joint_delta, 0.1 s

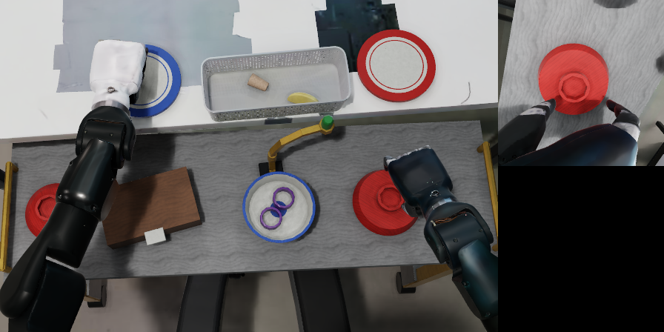R joints -21 -34 26 -3 -63 6 39, 431 -247 -41, 6 1 -100, 94 34 6, 63, tips -3 79 171, -4 159 178, -13 98 123, -34 102 116, -48 104 110. L joints -51 22 -35 40 53 15 -10, 625 187 30, 14 -4 -99, 97 -17 14, 12, tips 3 126 130, 0 167 137, 10 127 91, 27 127 89, 49 130 87. Camera 172 20 1004, 28 -1 -96, -4 -100 0

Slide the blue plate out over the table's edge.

R453506475512486500499473t500505499i500493500 L502490501536500488533498t500499500i500500500
